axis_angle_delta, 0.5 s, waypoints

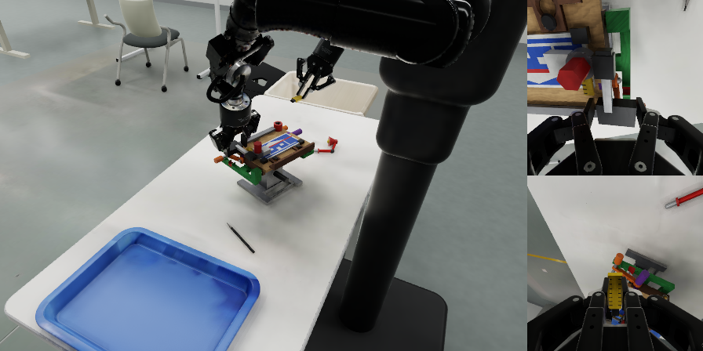R 354 -138 213, 31 45 -84, -94 2 -33, 17. L 408 142 153, 19 -22 -96, 35 93 -14, 54. Camera -76 807 677, 41 -69 -60, -86 -52 1

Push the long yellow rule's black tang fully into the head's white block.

right position: 0.0 0.0 0.0; gripper: 0.0
left position: 0.3 0.0 0.2; rotation: -0.91 0.23 -0.35 1.7; gripper: 5.4
